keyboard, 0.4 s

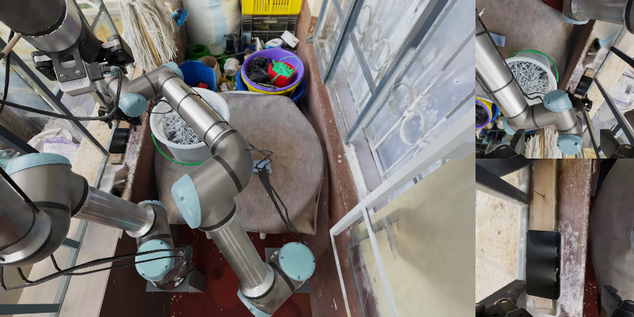R -467 793 623, -24 97 -1, 97 24 4, 87. L -281 346 412, -16 87 47, -94 0 -33, 87. Camera 1064, -1 86 52, 100 1 0

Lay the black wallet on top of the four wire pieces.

esc
